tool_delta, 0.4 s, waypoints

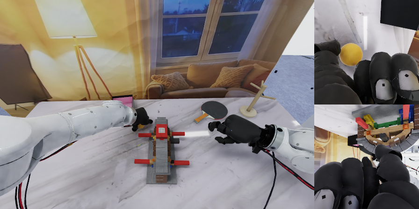R 202 425 281, -62 78 8, 38 39 -84, 20, tips -53 -115 189, -42 -143 198, -50 -116 104, -25 -109 113, -14 -106 107. L -104 586 464, -18 97 18, 71 0 71, 51, tips -32 108 212, -17 162 216, -23 116 122, -2 109 119, 11 106 112. Camera 619, -1 69 72, 100 2 0

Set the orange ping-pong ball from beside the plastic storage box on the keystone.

R500500500500500500502t501500500i500501499m500500500l500500500 L499499511501501499504t501501500i500500500l500500500
